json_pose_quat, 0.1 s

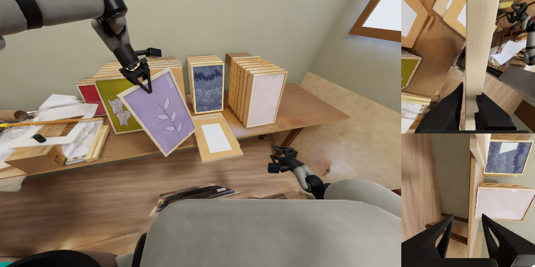R 452 -310 29, 89 31 -33, 32 10 94, 58. L 497 248 334, -11 -34 -93, -66 -68 33, 18. Base. Camera 66 59 553, 70 0 -71, 0 -100 0
{"right": {"position": [0.452, -0.310, 0.029], "rotation": [0.333, 0.475, 0.663, 0.472], "gripper": 0.058}, "left": {"position": [0.497, 0.248, 0.334], "rotation": [0.184, 0.916, -0.356, 0.010], "gripper": 0.018}, "base": [0.000, 0.000, 0.000]}

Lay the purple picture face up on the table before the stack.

{"right": {"gripper": 0.060}, "left": {"position": [0.484, 0.249, 0.326], "rotation": [0.246, 0.918, -0.310, 0.017], "gripper": 0.000}}
